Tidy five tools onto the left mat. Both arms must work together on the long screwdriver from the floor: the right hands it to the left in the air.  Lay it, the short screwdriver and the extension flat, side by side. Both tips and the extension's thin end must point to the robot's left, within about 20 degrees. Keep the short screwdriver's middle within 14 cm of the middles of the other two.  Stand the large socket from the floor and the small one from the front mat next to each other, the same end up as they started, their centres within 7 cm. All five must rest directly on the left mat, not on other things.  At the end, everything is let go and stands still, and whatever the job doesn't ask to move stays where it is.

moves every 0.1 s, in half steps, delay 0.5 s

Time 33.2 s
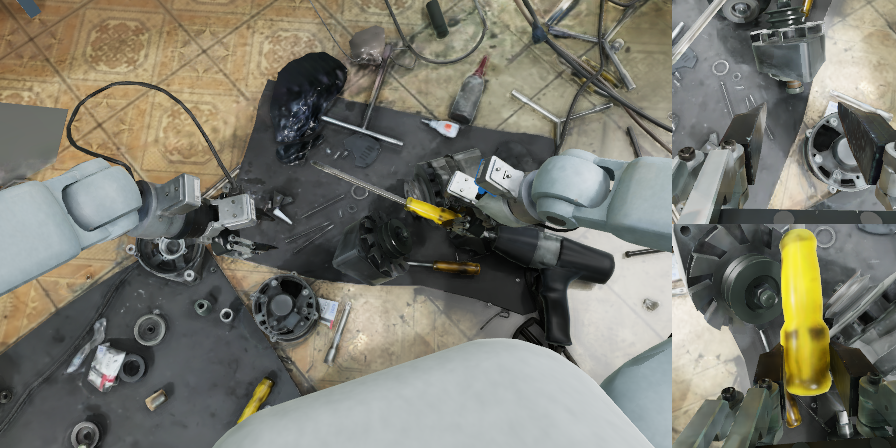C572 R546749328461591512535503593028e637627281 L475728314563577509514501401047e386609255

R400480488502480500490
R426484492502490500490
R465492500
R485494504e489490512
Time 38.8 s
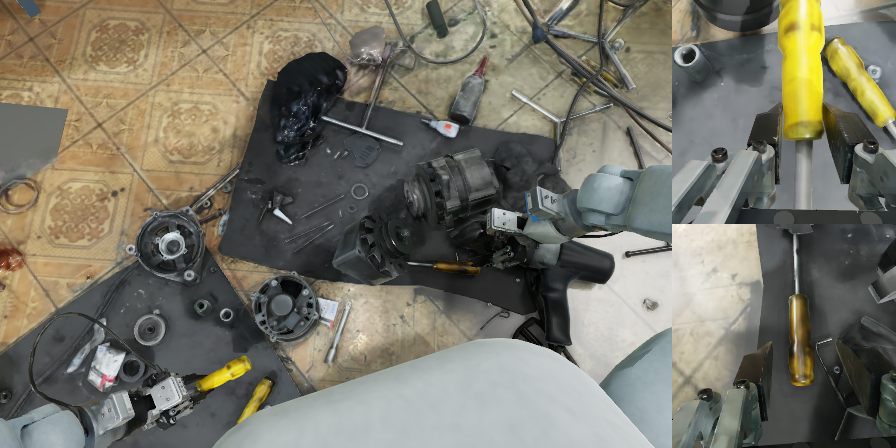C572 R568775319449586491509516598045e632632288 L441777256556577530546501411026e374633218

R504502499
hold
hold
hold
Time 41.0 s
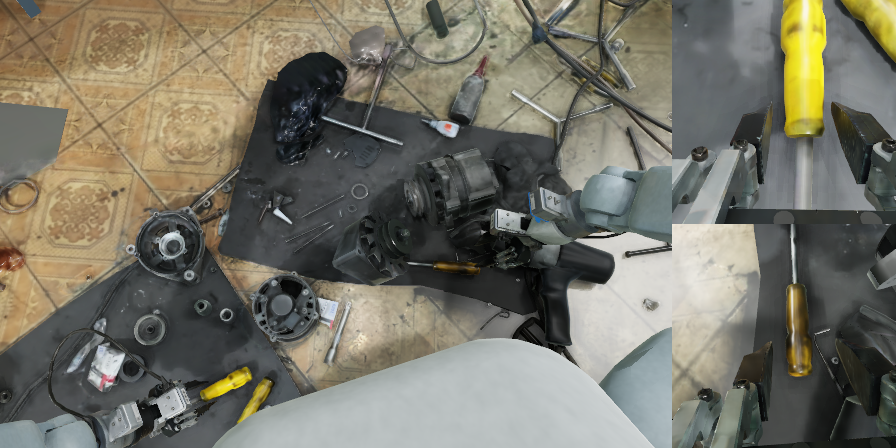C572 R569776319449586491510516598045e632633288 L440795254556577530546501411039e379647224

L612408539492474517500
L623432544490466524500e504516509
L635450539486464525496e523564549
L635462537482462524500
L629474535479464526494
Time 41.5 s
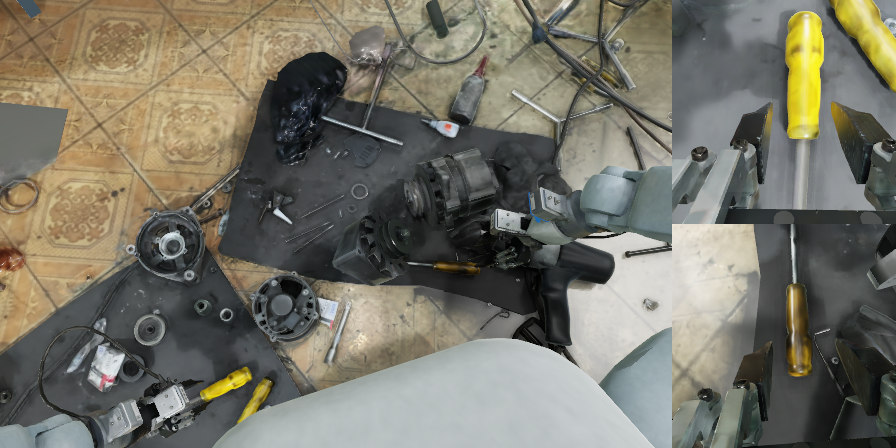C572 R569776319449586491510516598045e632633288 L441785255550581531550502413039e376640220

L625480536477464525500
L624484540476462521495
L622488548476460521500e648600620
L615502552479466518500e656566620
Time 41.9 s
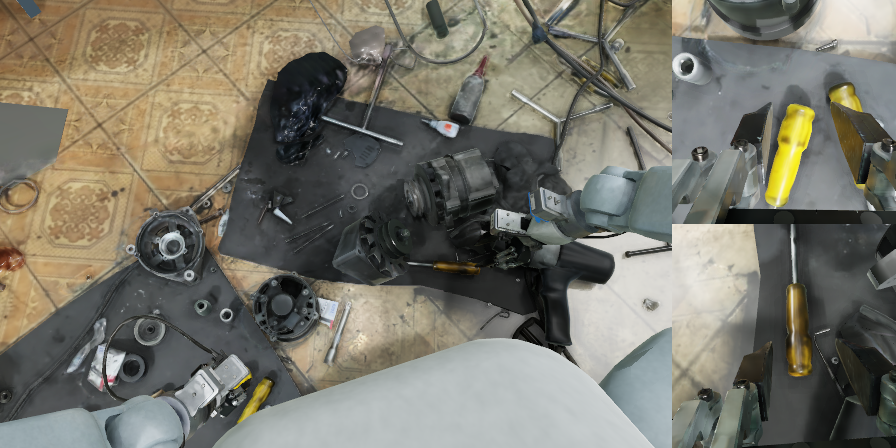C572 R569776319449586491510516598045e632633288 L457775263526591533568507427038e376641221

L609512559484472515500
L564534542491480510500
L535546525497490505500e560500541
L503536503497496503500e524488528
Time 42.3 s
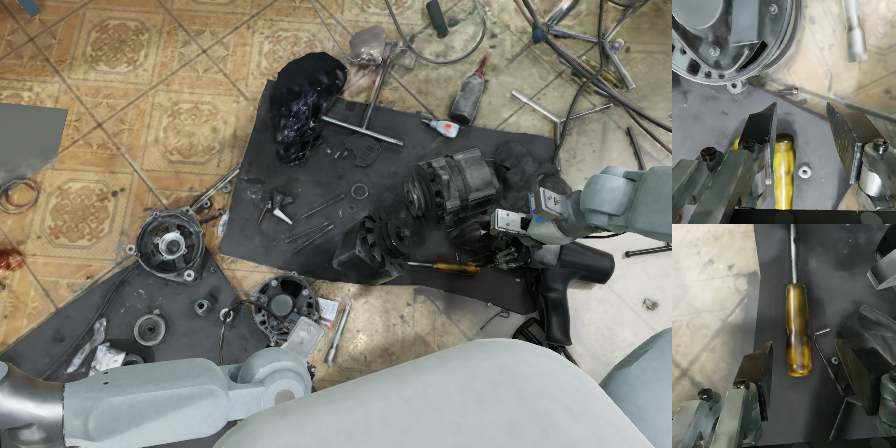C572 R569776319449586491510516598045e632633288 L481771268499598519584511448033e395667242

L496510507
L493502504
L496500501
L496500501
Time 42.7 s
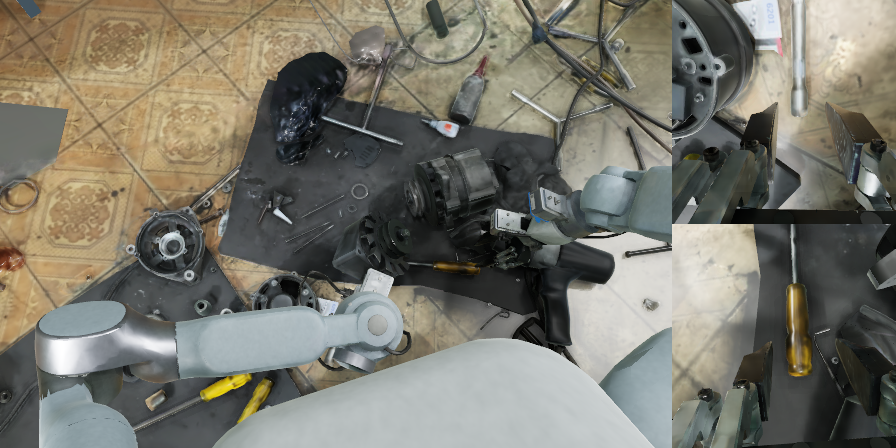C572 R569776319449586491510516598045e632633288 L503774277488599505593513465031e424678261

L496500501
hold
hold
hold
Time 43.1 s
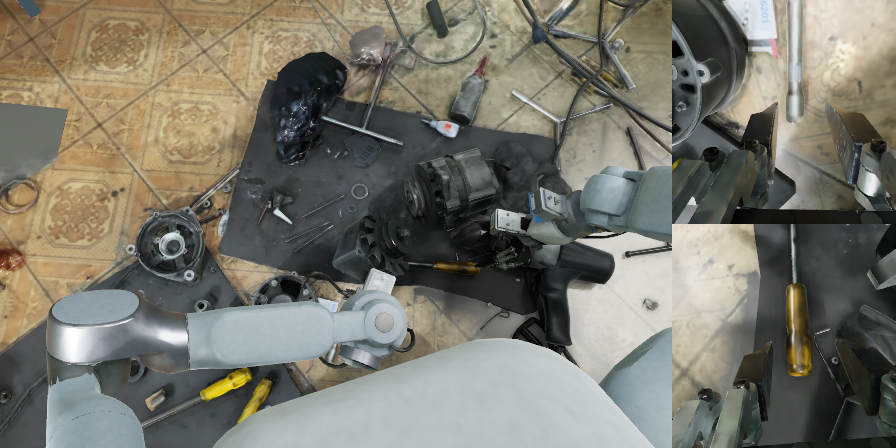C572 R569776319449586491510516598045e632633288 L504777278487599504593514465031e426677264

hold
L496522499
L493544496
L485570492e513502505
L485582492e519506505
L485568503
L489552502
L498540500
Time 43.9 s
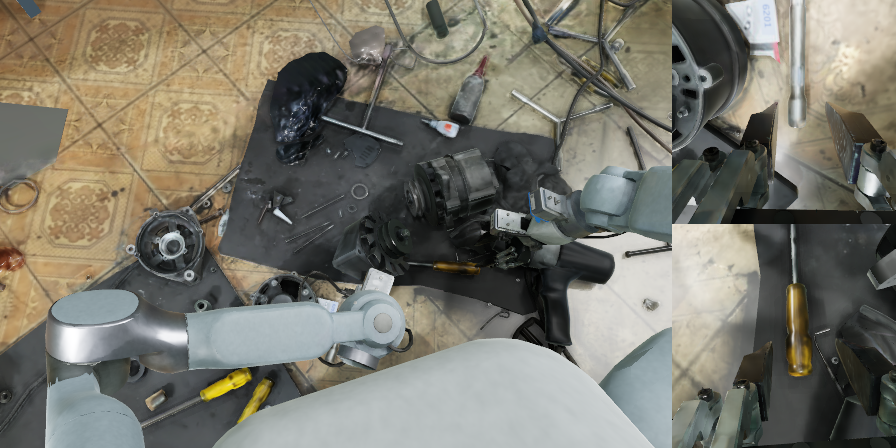C572 R569776319449586491510516598045e632633288 L503778278487599505593514465031e426677264

L498534500
L500518498
L501508496
L505502497
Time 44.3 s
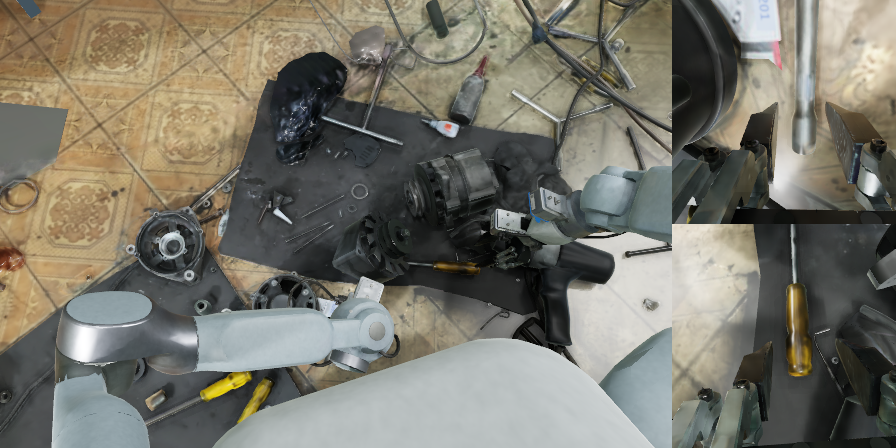C572 R569776319449586491510516598045e632633288 L500793278486599505593514465031e428679264

L505500497
L505500497
L505500497
L505500497
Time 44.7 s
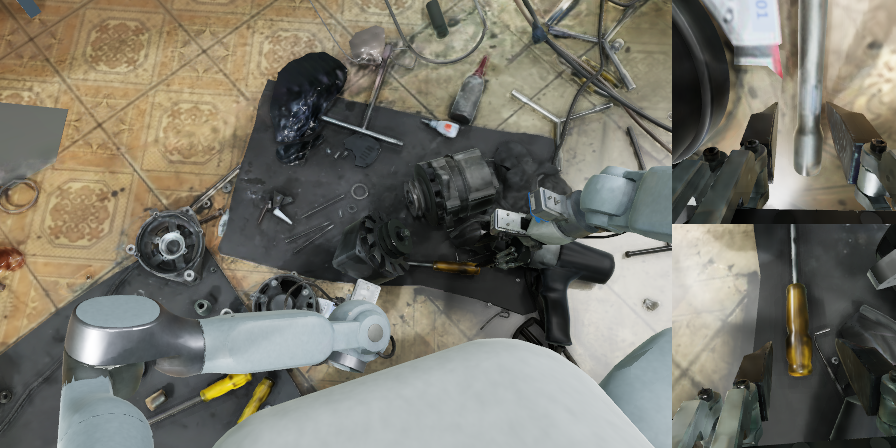C572 R569776319449586491510516598045e632633288 L499798278486599505593515466031e430680263

hold
hold
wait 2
L500500500500500500469
L500500500500500500469
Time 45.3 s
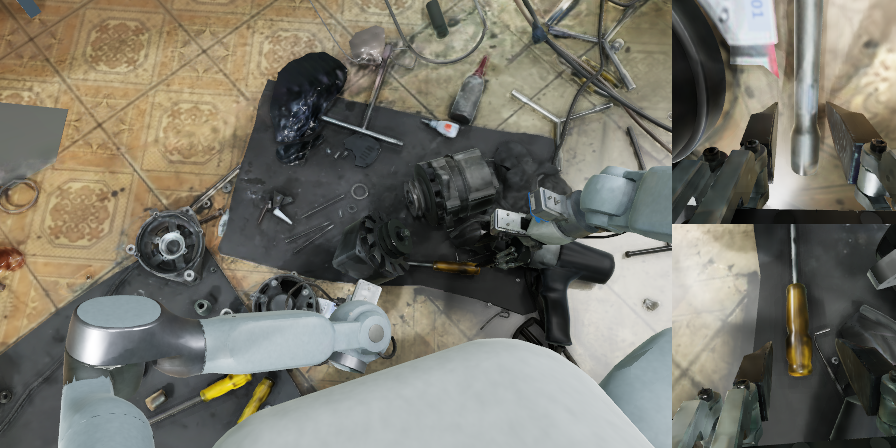C572 R569776319449586491510516598045e632633288 L500798278486599504593514465031e430680263

L500500500500500500478
L500500500500500500482
L500500500500500500482
L500500500500500500482
L501472496
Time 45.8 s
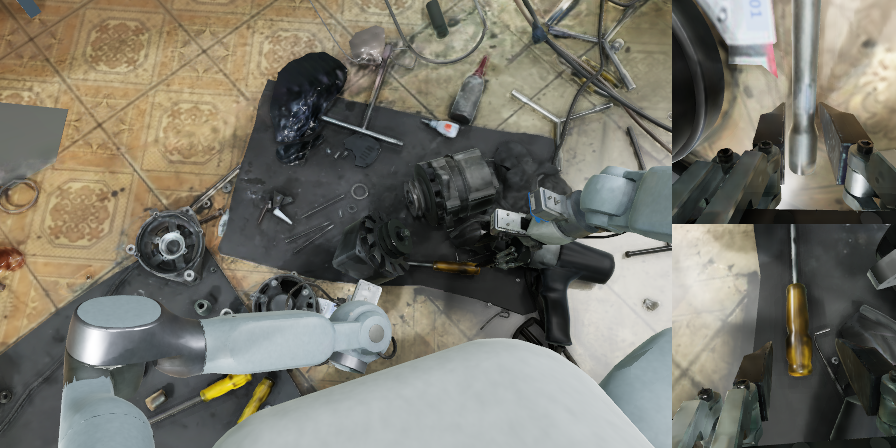C572 R569776319449586491510516598045e632633288 L500798278486599504593514465020e430680263

L502444492
L508404492500492498490
L510378492502484499490
L504380493502470499490
L494394492503456497490
L466426498502446499490e452462505
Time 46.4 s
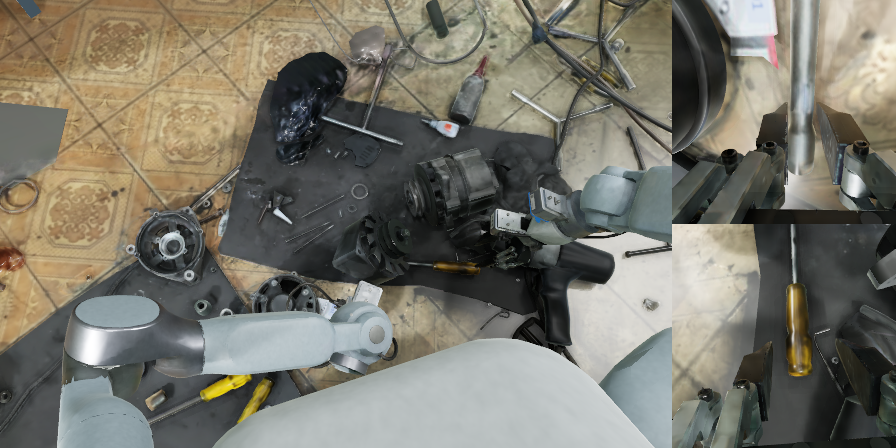C572 R569776319449586491510516598045e632633288 L500795276486599504592515465019e429680263

L448446502500446498490e443452505
L428470509502444500490
L422484508502438500490
L427494505500436500490e438470468
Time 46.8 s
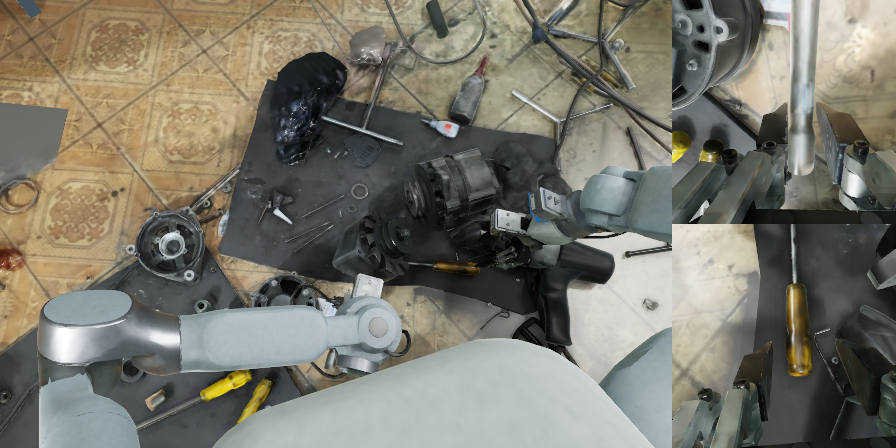C572 R569776319449586491510516598045e632633288 L499774274484599502597516481019e423675264

L431500504500438500490e443464472
L429504512502440500490
L428506507502436500490
L432506508502436500490e452480451
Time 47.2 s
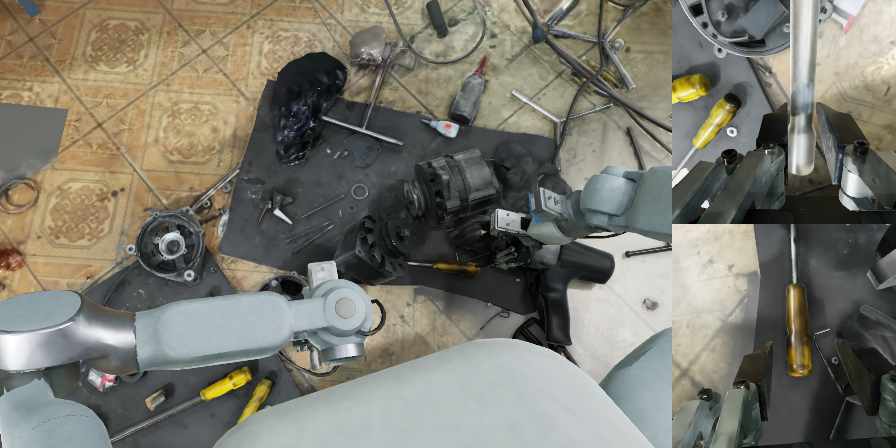C572 R569776319449586491510516598045e632633288 L489765274486599496597515521019e412669261

L433508506500436500490e456482450
L427508511502436500490
L426508509502436500490
L425510504500438500490
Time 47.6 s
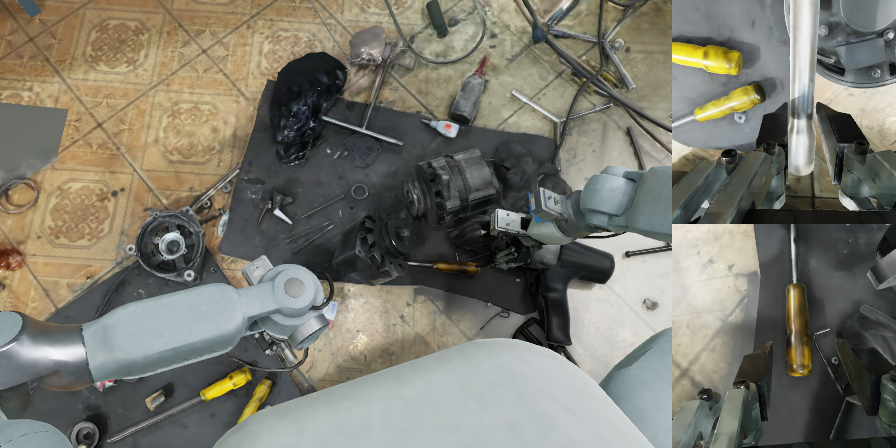C572 R569776319449586491510516598045e632633288 L475766275489599490578515561019e401665253

L422510508500436500490e477514416
L415514510500436502490e485522410
L412518506500436500490
L412536506500442500490
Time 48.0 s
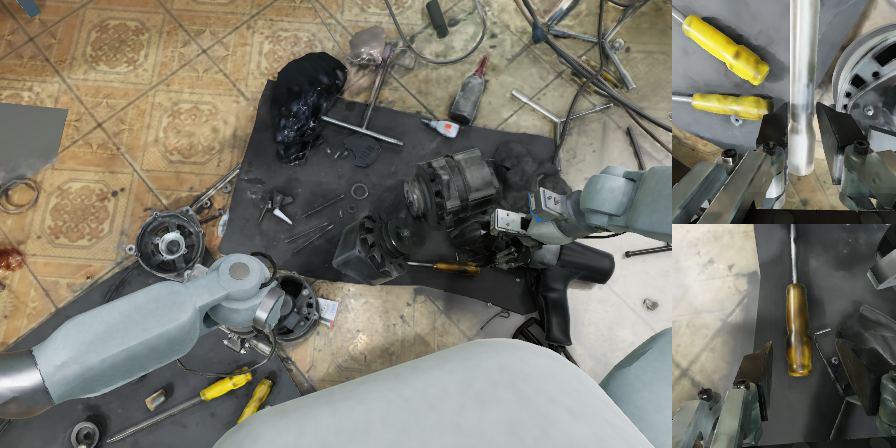C572 R569776319449586491510516598045e632633288 L461768277495599487543514589019e392663242

L408550507500448502490e508528434
L442556502500468502490e524544450
L472556497498484500490
L500532500
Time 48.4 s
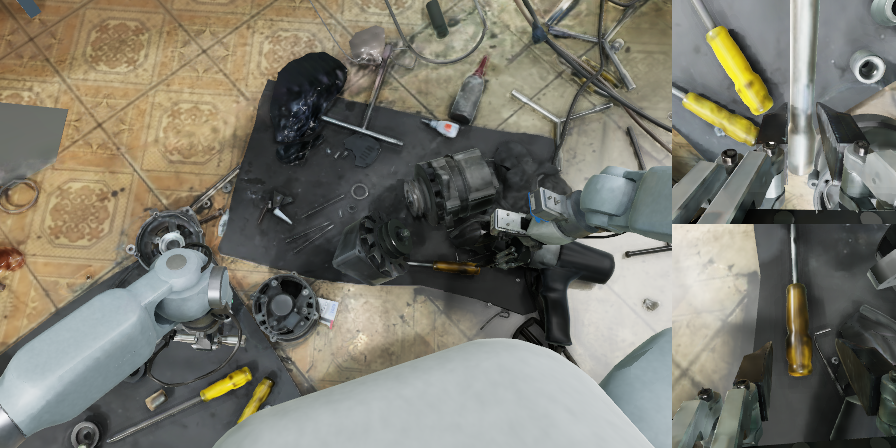C572 R569776319449586491510516598045e632633288 L446770278501599485501515599019e388665226

L496510501e508512494
L497498505e504506493
hold
hold
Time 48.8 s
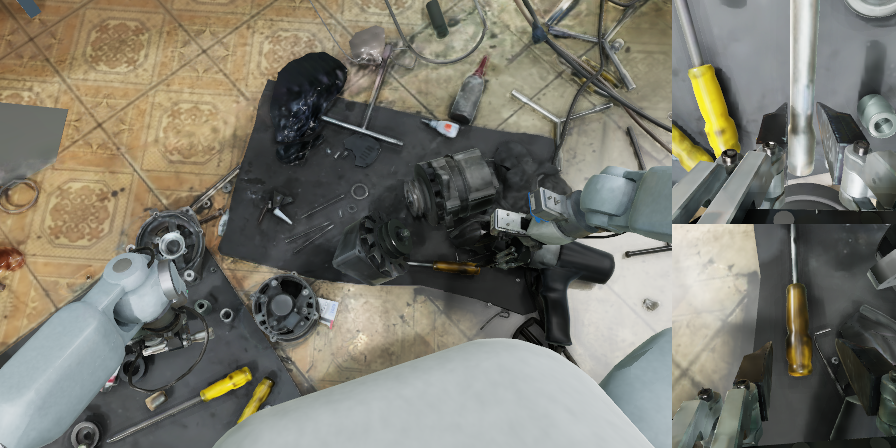C572 R569776319449586491510516598045e632633288 L432780279504599486472514595019e389669215

hold
hold
L500528502
L500556500
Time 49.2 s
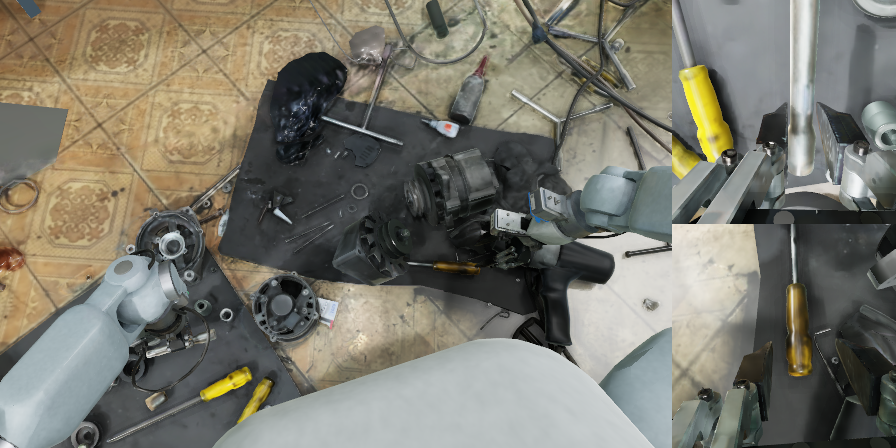C572 R569776319449586491510516598045e632633288 L431783279505599486471515595019e391672215

L499562496e538546487
L496550493e540546479
L501528494
L499514496
L498508501501498502514
L500506502502500500512e520520486
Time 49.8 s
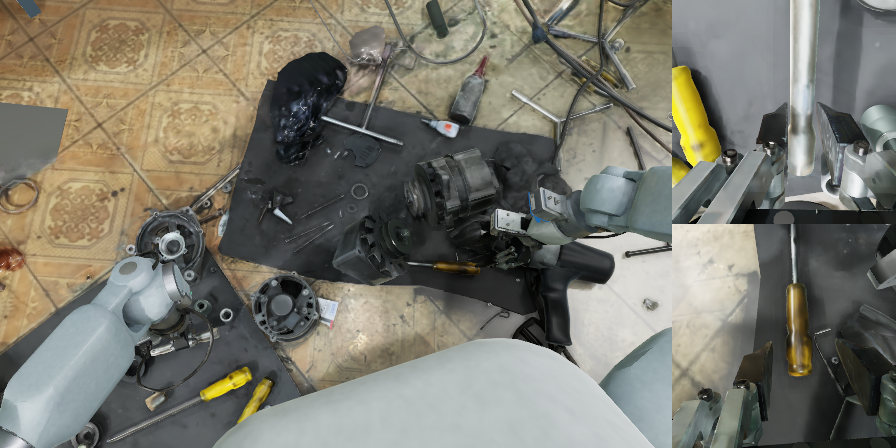C572 R569776319449586491510516598045e632633288 L432789280505599487472514595019e393675215

L500504500500500500510e518518486
L503504497
hold
hold
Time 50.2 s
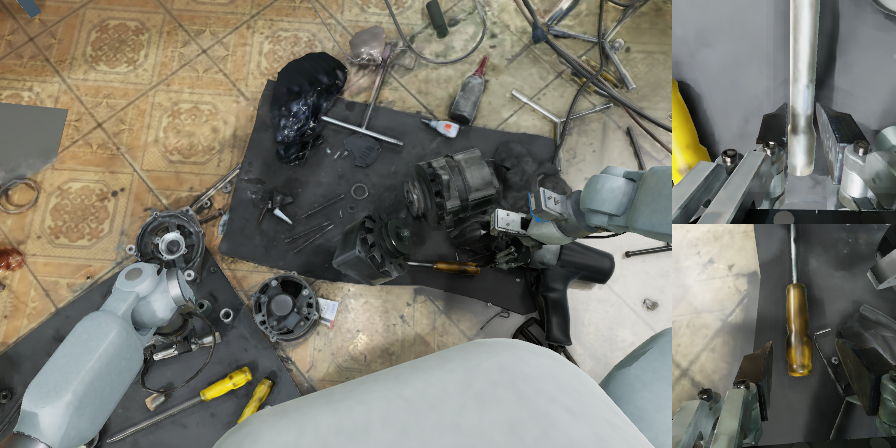C572 R569776319449586491510516598045e632633288 L431794279505599486471515594019e398681213

hold
R486518499 L499474498
R474538498 L497446497
R459560492500502502492 L473410491
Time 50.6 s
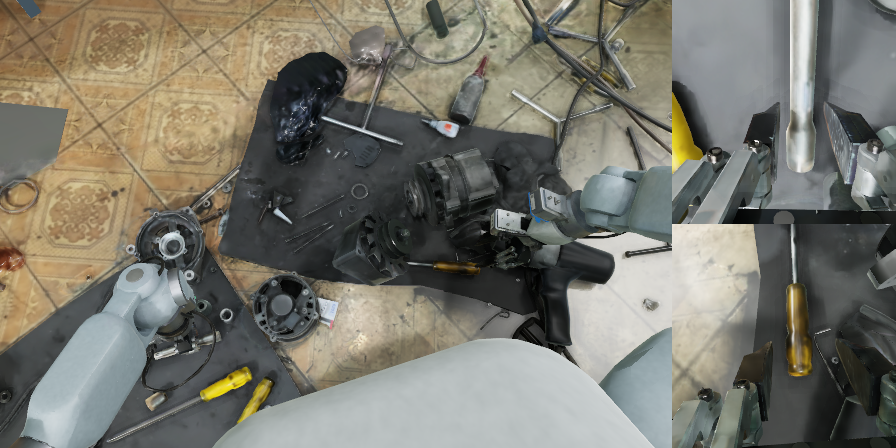C572 R569776319449586491510516598045e632633289 L431795280505599486471515595029e400682211

R457570492498504501492 L454390487506500501500
R467562490498502500494 L426390476510500502500e449432430
R474546496 L419398462510502502500e454426417
R482534498 L407410451510500502500
R482528498 L400416453512500503500
R490516500 L393424449509502504500
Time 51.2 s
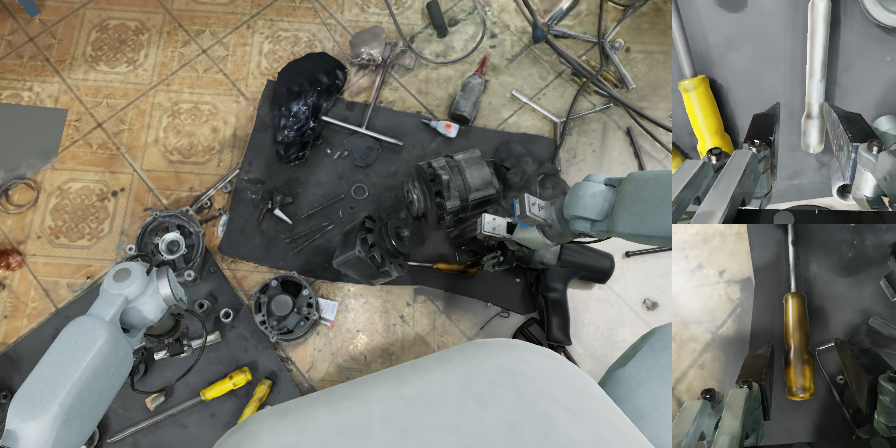C572 R563784319449585491511517598041e627638292 L428783277505599486470515594029e395677207

R494506501 L391428447509502506500e474376430
R495502503 L393434449507500506500e498414423
R496500501 L402442447505500503500
L422456456
